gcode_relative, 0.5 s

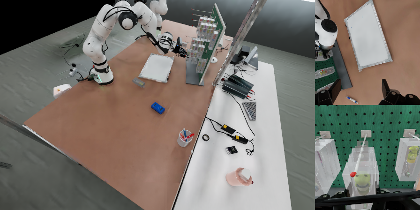R 613 24 192, 86 34 -37, 37 -93 1, 45. L 60 92 454, 51 -13 -85, -85 11 -52, 75. Camera 851 -1152 876, -24 55 -80, 88 47 6

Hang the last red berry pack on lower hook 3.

T1 G91 G1 X-44.6 Y-16.9 Z6.8 A0.0 B0.3 C0.1 S71.8
T2 G91 G1 X18.8 Y10.3 Z-35.6 A6.6 B5.0 C-12.1 S75.7
